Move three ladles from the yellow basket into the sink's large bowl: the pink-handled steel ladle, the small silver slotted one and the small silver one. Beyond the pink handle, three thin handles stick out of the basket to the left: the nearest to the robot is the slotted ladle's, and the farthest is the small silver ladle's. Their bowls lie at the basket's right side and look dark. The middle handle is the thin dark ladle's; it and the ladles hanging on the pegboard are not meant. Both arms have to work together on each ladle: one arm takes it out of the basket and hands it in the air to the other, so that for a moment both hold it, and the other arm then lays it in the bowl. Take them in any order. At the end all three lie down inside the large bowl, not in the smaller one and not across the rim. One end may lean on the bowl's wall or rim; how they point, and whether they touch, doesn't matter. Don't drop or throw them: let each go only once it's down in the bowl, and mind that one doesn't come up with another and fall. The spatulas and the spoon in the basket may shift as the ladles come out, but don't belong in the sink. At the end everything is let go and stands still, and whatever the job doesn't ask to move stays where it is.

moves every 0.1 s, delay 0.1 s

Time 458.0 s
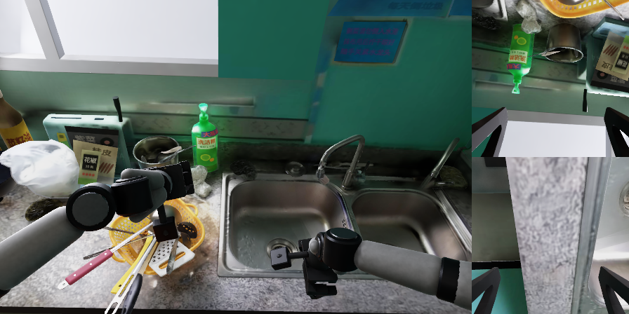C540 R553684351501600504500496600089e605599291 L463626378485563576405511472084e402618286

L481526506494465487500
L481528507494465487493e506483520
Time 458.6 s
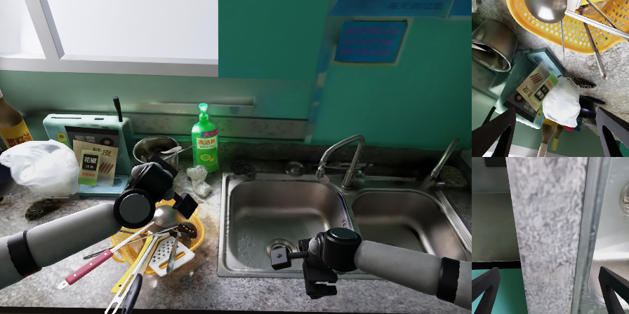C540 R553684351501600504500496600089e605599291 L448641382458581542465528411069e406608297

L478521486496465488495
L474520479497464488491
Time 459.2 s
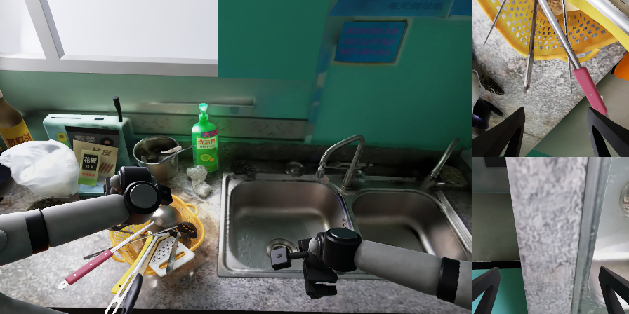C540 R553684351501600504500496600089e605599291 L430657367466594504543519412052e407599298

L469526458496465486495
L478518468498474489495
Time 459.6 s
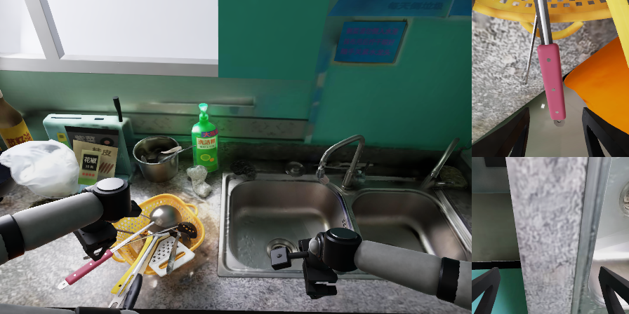C540 R553684351501600504500496600089e605599291 L420667354482598488574505433046e405596292

L496497498501495499500
L499497501
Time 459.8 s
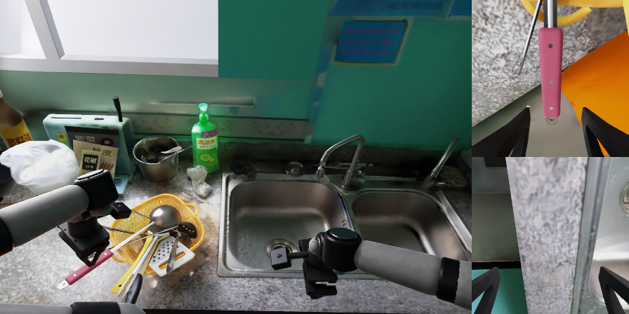C540 R553684351501600504500496600089e605599291 L419666353484598489577506436046e405595291

hold
L499501498
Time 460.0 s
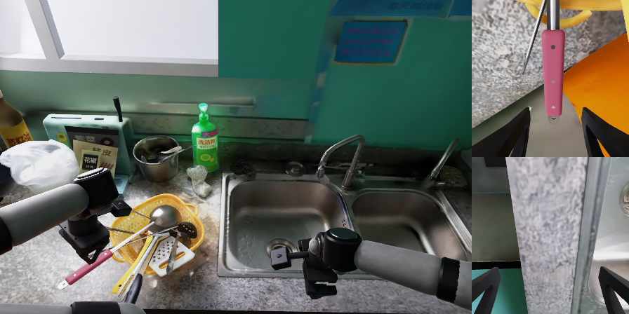C540 R553684351501600504500496600089e605599291 L419666354483598489576506436046e405595291

L499501498
L499501498
L500501498
hold
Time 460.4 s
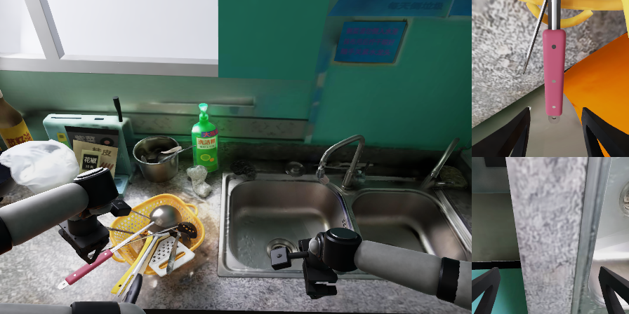C540 R553684351501600504500496600089e605599291 L419666354483598489577506436046e405595291

hold
hold
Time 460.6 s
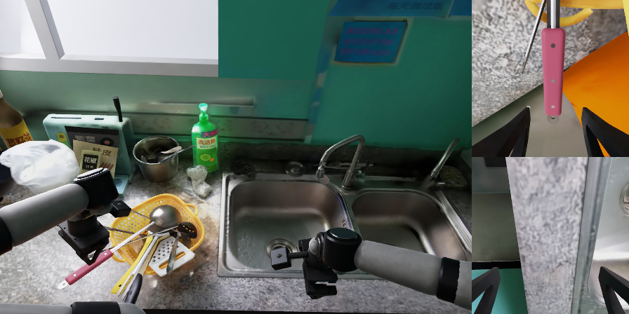C540 R553684351501600504500496600089e605599291 L419666353484598489577506436046e405595291

hold
L496515498500502500500
L492531496
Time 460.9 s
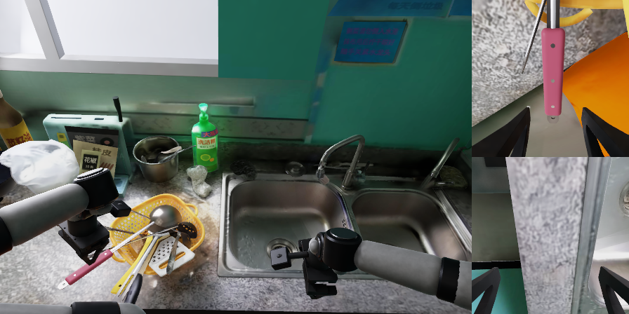C540 R553684351501600504500496600089e605599291 L419666353483598489577506437046e404596291

L493537496
L497532498
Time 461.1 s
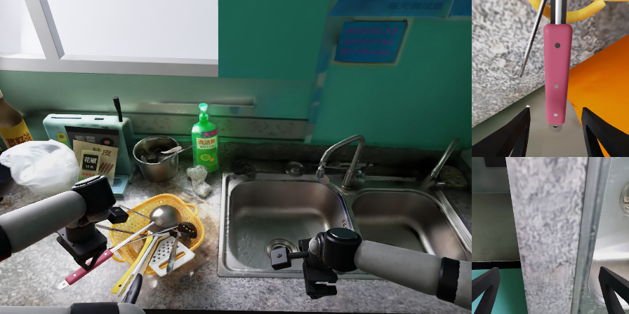C540 R553684351501600504500496600089e605599291 L417674352484598488577505437046e402601290

L498519500501502500460e499503501
L500507502502502500460e503491501
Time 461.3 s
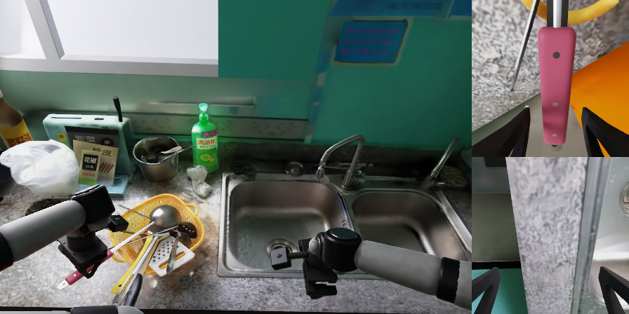C540 R553684351501600504500496600089e605599291 L417680351485598487576503436032e402603291

L498497503502501501468
L498496505502501501477
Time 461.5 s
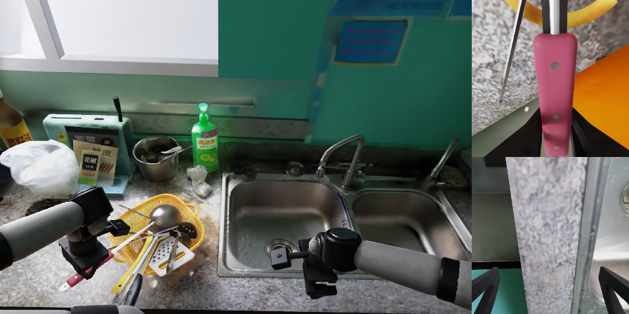C540 R553684351501600504500496600089e605599291 L417680351484598488576505436023e402602291

L500499503501501501478
L501500502501501500478
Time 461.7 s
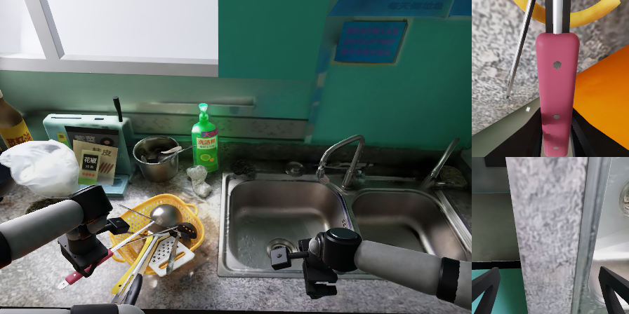C540 R553684351501600504500496600089e605599291 L417679351484598489576505435023e402602291

hold
hold
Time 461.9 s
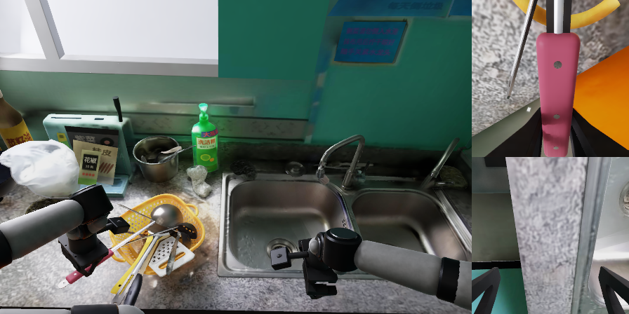C540 R553684351501600504500496600089e605599291 L416680351484598488576505436023e402601291

R489493507507497501500 L500485503
R478486513513494501500 L500472502
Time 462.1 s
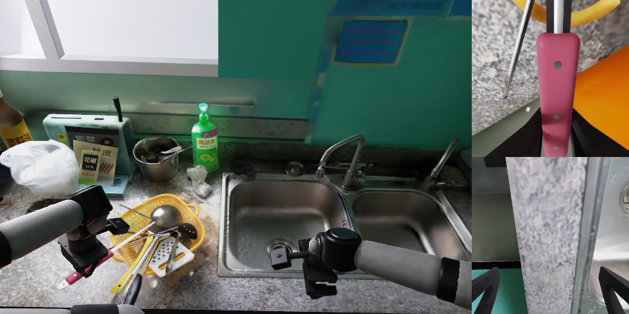C540 R553683352501600507499494600089e605599292 L416679351484598488576505436023e403599290

R463477520521489502490 L500456502
R456471527526486502490e491492511 L500448503e528440490
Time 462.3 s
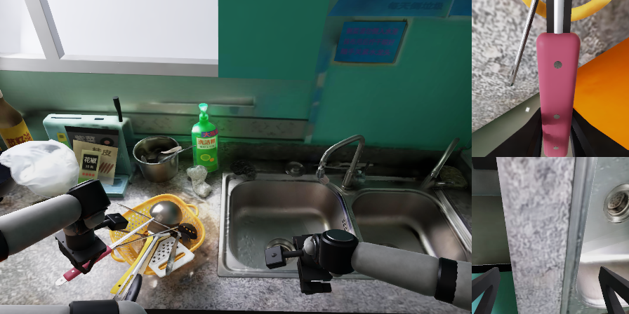C540 R546679356499598520493480598085e605599293 L417671351485598489576504435023e405592289

R452468528528485503487e488491514 L513451513501504497490e530446496
R451466528529486503494 L525456523502506494490
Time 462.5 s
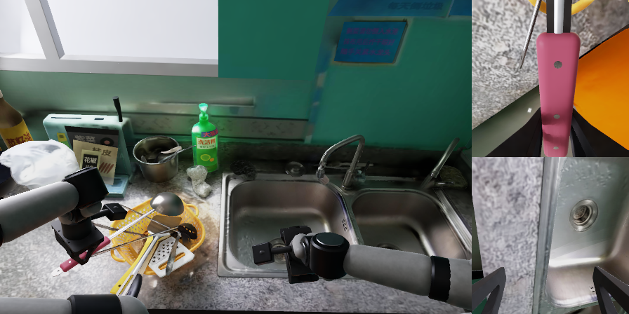C540 R539675360496594534486466593077e603599295 L418664352485598489575504434023e409585288

R451465530530486503489 L540476535503509489490
R449469525528485503493 L550497537501510485490
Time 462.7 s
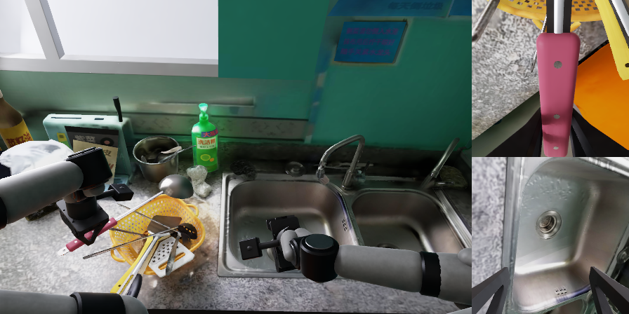C540 R528666369488582556477443579069e601599299 L426653362491599496570503428023e414579291

R450469525528485503488e481498525 L554507539499510482490e512508534
R451468526528485503493e478497526 L552507539499510483490
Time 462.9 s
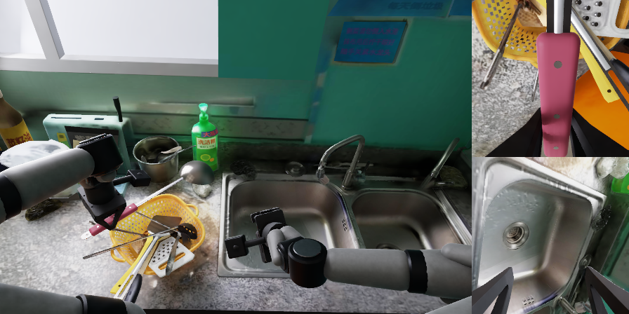C540 R518660374480569570471428563062e598599304 L438654370504600497564495423023e416580296

R453467528528486502489 L551503540501511485490
R450466528529485502493 L552502539501511485490
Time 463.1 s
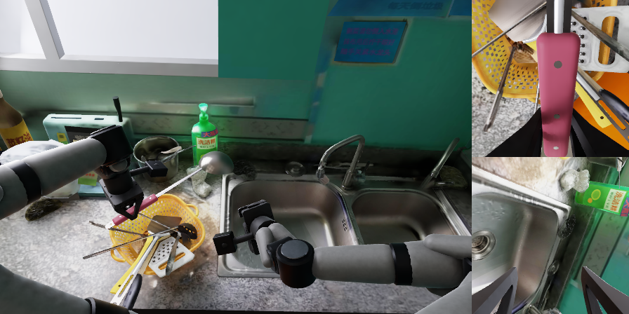C540 R509653380473553580467417544055e594600309 L448653379514599498556491418023e420581303

R452471524527486502489 L540503530500508488490
R455474522525487502494 L530504522499506491490
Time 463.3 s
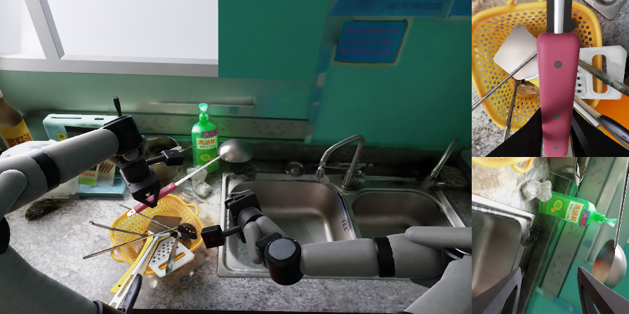C540 R502648384466541585465411529049e590601313 L455653385520598499551488415023e422582307

R463479516520489502493 L516504509498503495490
R471486512514492502500 L506501503
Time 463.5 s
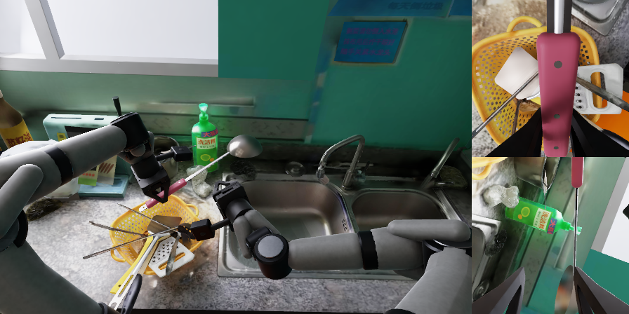C540 R493641390457523588464407507043e586603319 L461654389526597498547485413023e425583311

R484493506507495501500 L502500498
R493499502503498500500 L502499498e497504500
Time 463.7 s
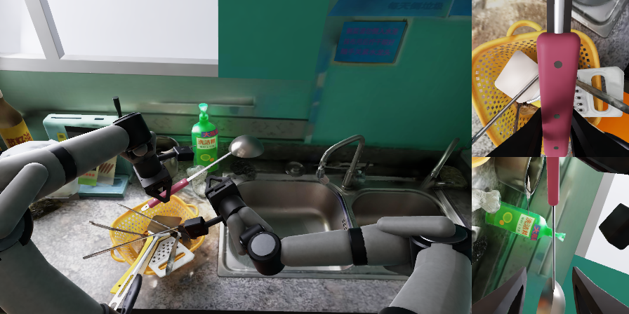C540 R489640391454518587465407501041e584604320 L461654389525597497547485413023e425583311

R498499500 L502499499
hold
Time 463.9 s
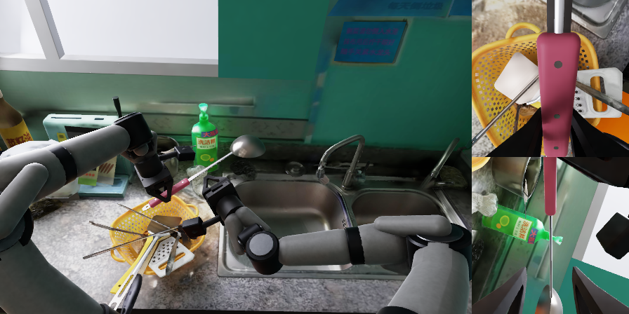C540 R489640391454517587464407500041e583604321 L462654389526596497546485413023e425584312

L497500499
L498500499
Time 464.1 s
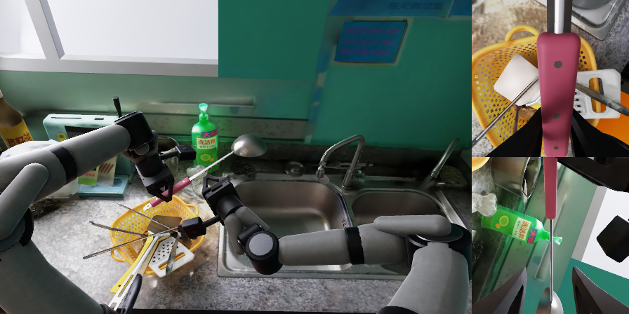C540 R488640391453517587465406500041e583604321 L462653389526596497546484413023e425584312

hold
hold
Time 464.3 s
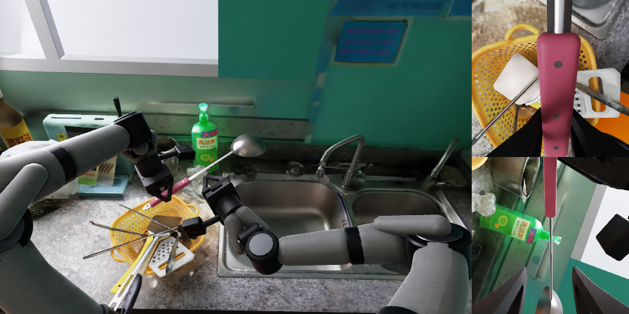C540 R488640391453517587465406499041e583604321 L462653389526596497547484413023e425584311

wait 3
R491502516
R482505531500500499500
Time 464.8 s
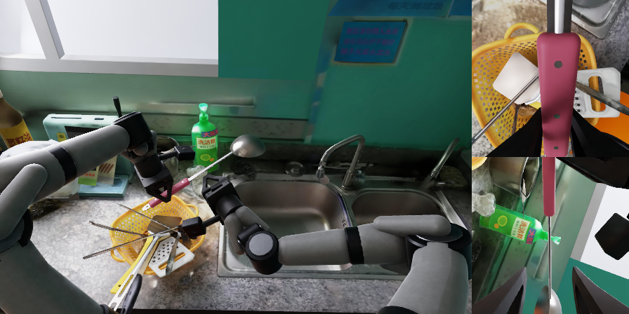C540 R488640393454516587464407499041e582605322 L462654388526596496547484413023e425584311

R480505534
R479505526
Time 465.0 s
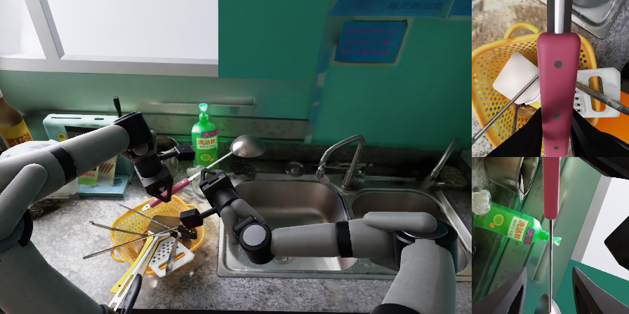C540 R485641401455516588464407498041e578607325 L461654388526596496547484413023e425584311

R488505513499499500460
R495503504499499500460
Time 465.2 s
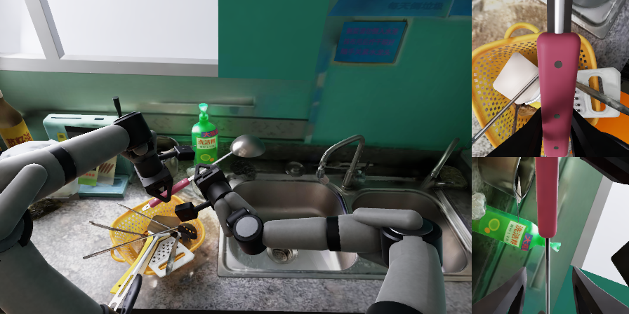C540 R482642405454516588464407498027e576609327 L461654388526596496547484413023e425584311

R498501498499499500474
R499500499499500500495
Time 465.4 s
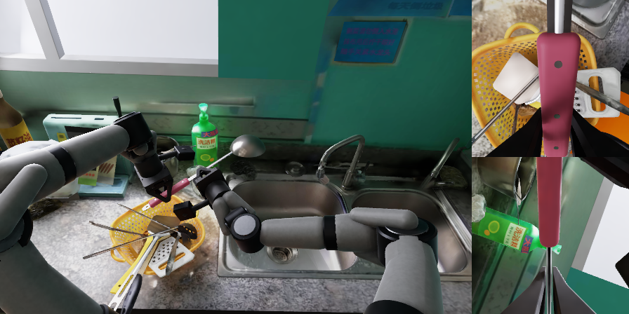C540 R482642405454516587464407498005e575609328 L461654389526596496547484413023e425584311

hold
hold
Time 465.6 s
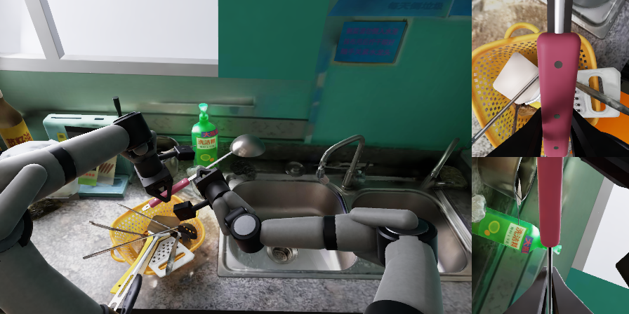C540 R481642405454516587464407498004e575609328 L461654389526596496547484413023e425584311

hold
hold
hold
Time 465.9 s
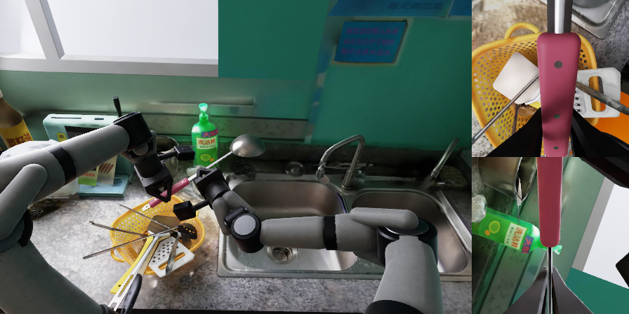C540 R481642405454516587464407498004e575609328 L461654389526596496547484413023e425584311

hold
hold
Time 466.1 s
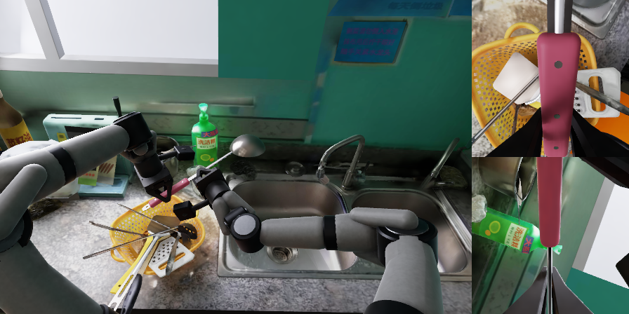C540 R481642405454517587464407499004e575609328 L461654388526596496547484413023e425584311

L500500500500500500520
L500500500501500500520
L500499500501500500518
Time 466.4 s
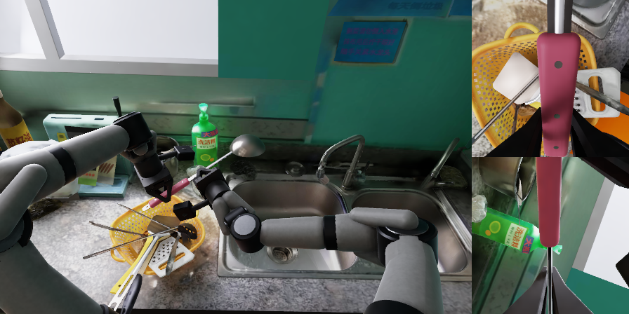C540 R481642404454517587464407499004e575609328 L461654388527596496547484413039e424584311

hold
R513510502494500501497 L499494500
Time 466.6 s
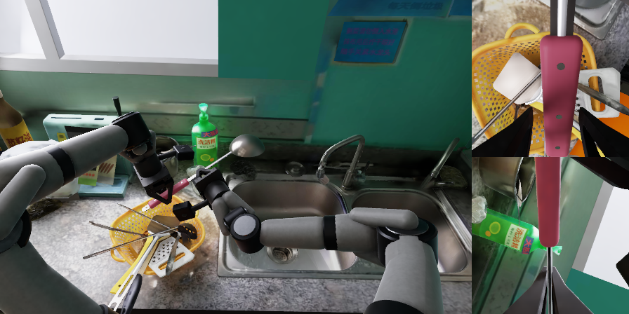C540 R481642404454517587464407499004e575609327 L461653389527596497547484413041e424584311

R525521503487499503497 L497489500
R543534505479500505497 L492481499
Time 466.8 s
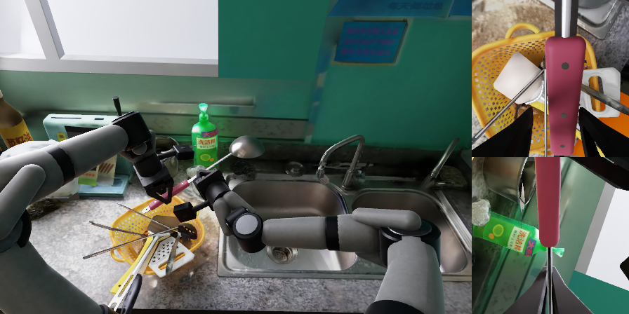C540 R484645404451522584466406505004e579610326 L461652388527596497546484413041e424584311

R553543506475501505497 L488476498500500502500
R556546506473501505497 L480486492501500505500
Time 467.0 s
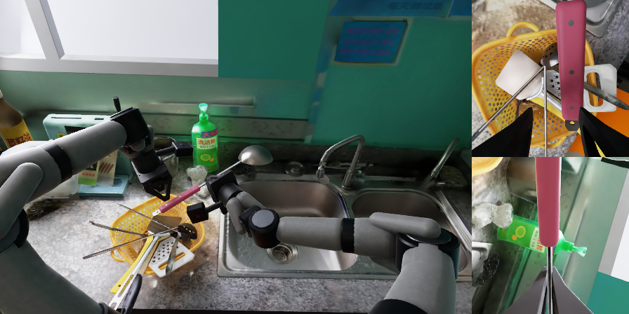C540 R493653405450535579469407522004e585611322 L459648388526597496547484413041e424582309

R556545506473501505497 L475497486503501508500
R556545509475501504497 L473511480503500508500
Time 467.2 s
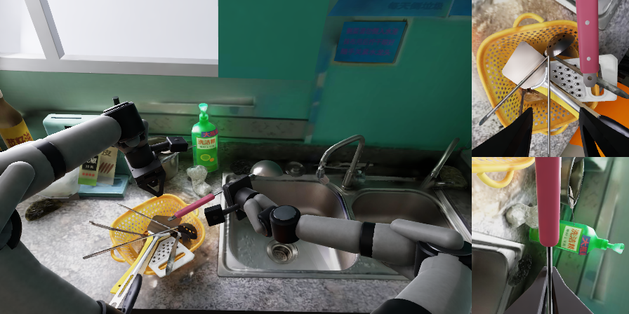C540 R502662404447548570473412539004e591611318 L454646386520598498547489412041e422581306

R557547510477501502497 L473516481503500508500
R553549511481501499497 L474517482503500509500
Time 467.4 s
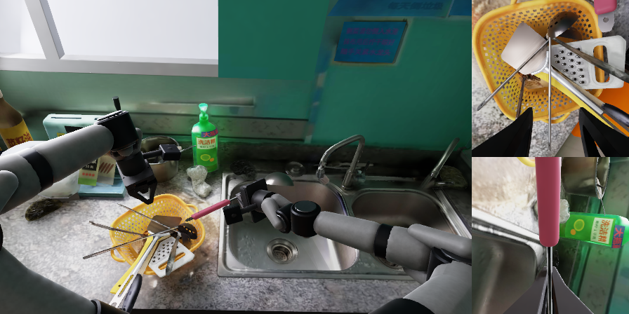C540 R513671406446558561474419553004e594613315 L448650382514599499547492412041e419582302

R549550513484500497497 L475515483504500509500
R545551515488498495497 L476515484504501509496e481513483
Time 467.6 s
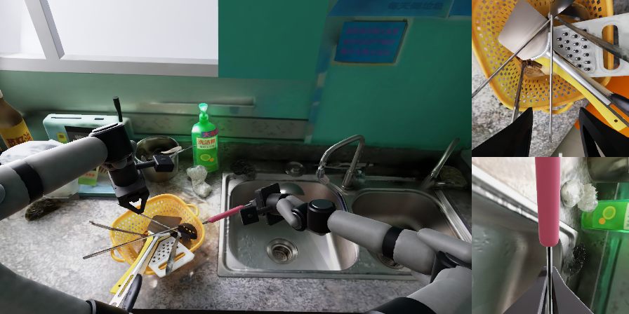C540 R523681408447565554472426562004e595616315 L443654378507600501548498412041e416583299

R543552516491498493497 L476516483504501509500e481515484
R536553515494497490497 L476516483504500508500
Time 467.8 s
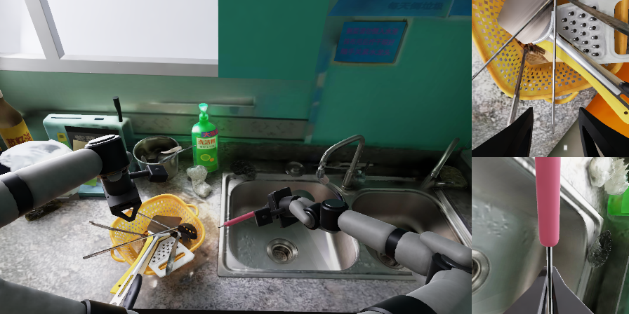C540 R533691412450571549468432566004e594620317 L438657375501600504547503412037e412586296

R532554515496496489497 L477516483503500508500
R524555513499497489497 L478513485504501509500
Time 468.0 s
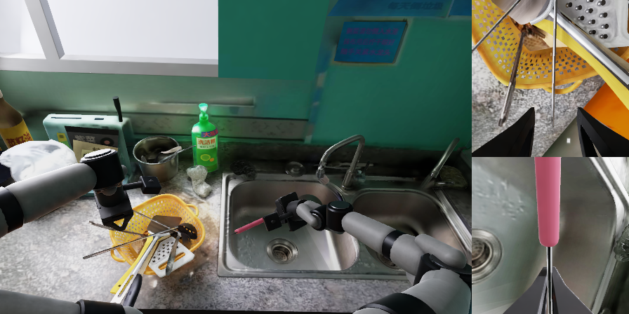C540 R540701415455577545460437567004e591625319 L432661371495600505548507412037e409588293

R516558509500498488497 L479512485504501509500
R504560502503498487497 L484509488504501507500
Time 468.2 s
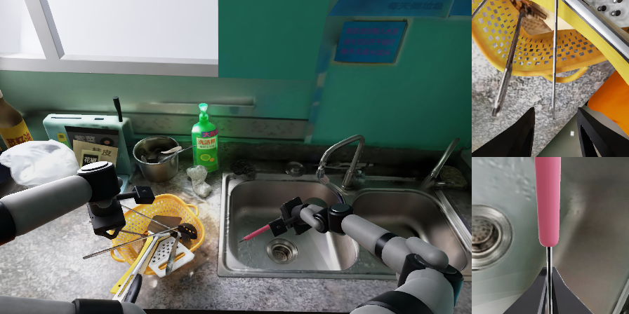C540 R546713417462581545454442567004e587630322 L427665367488599506547511412037e407589290

R497557501506499488497 L487506492504501505500
R496549500506500490497 L490503495504502504500
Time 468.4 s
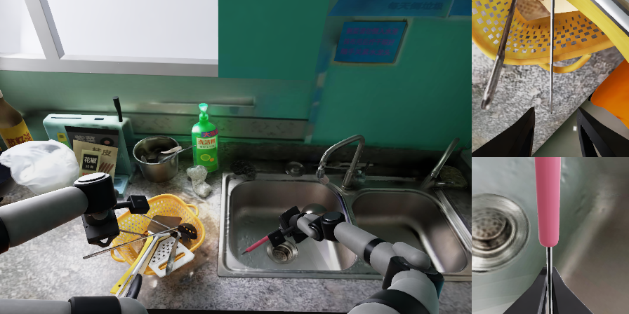C540 R546723418469582548448443564004e583636324 L424667365484598507547514413037e406589288

R497544498504500493497 L493503496503502504500
R499532498502499496497 L498499500503502502500
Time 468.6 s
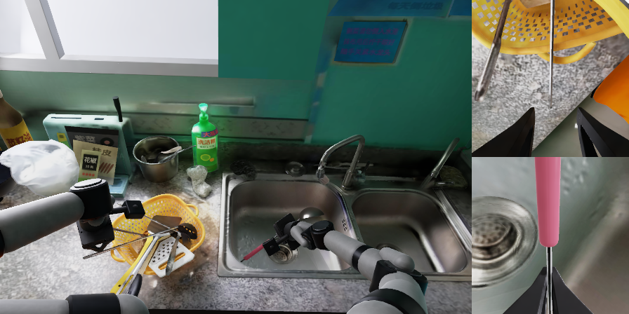C540 R545732417474583550445445562004e579640325 L422668364482598509546516413037e406588287

R499523499 Le506490500
R499509502 L502499502e505491501
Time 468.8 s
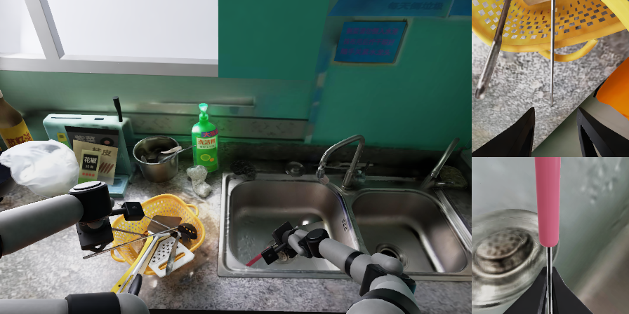C540 R546737417475583550444446562004e577643326 L422668363482598510546517413037e407586286

R498503501
R498503498
